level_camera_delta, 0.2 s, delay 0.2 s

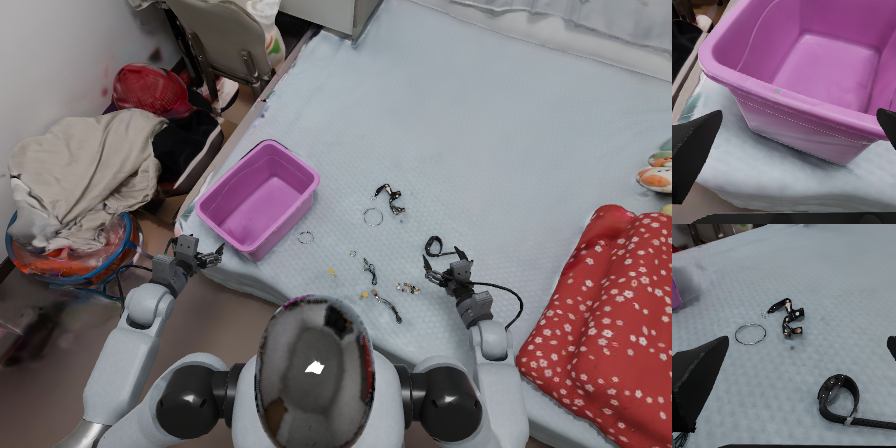R 325 1115 434, -26 31 92, 96 0 27, 98. L -346 1097 458, 22 56 80, 96 1 -27, 98. Camera 1337, 2 91 42, 100 -2 0

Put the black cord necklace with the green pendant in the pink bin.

L543503492499500500449
